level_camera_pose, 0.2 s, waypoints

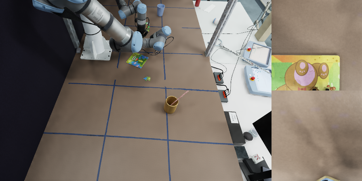R 91 985 1223, -50 75 43, -65 0 -76, 0. L 47 987 1291, 0 100 0, 98 0 22, 19. Camera 1004, 0 82 57, 100 0 0
R523746556450575543435500424000 L512747573500600500598500522019

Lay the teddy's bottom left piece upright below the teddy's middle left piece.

R523747555450575543435500424000 L512747573500600500598500522017
